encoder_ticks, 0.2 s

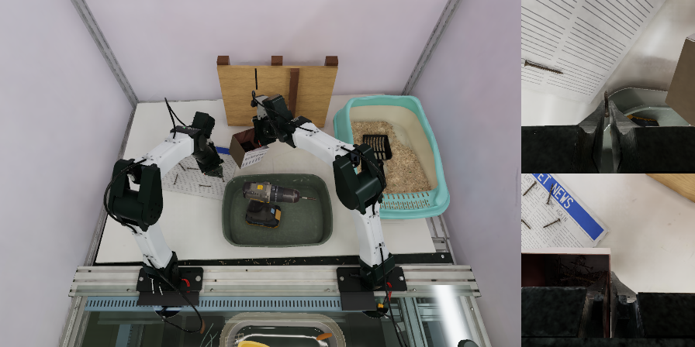R joints 33 124 101 -18 -11 11, 458 42 122, 52 56 -65, 54 -80 -25, 3. L joints -16 105 76 -45 5 -40, 345 171 77, 24 -16 -96, 38 -89 25, 5. Camera -177 -3 949, 51 3 -86, 0 -100 -3
2427,3457,3194,1844,1928,2170,3,1869,3245,2909,1533,2109,1591,5

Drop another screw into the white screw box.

2427,3457,3194,1844,1928,2170,0,1887,3205,2926,1559,2212,1752,0
